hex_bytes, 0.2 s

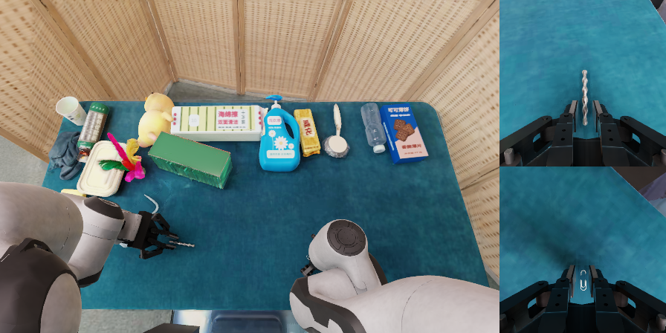R 192 840 55, 5 100 -7, -78 -1 -63, 18. L -239 848 116, 61 78 -12, -18 -1 -98, 19. Camera 871, 0 92 39, 100 0 0

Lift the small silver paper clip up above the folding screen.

7F980B826800800800CB0800800800800800800C6B
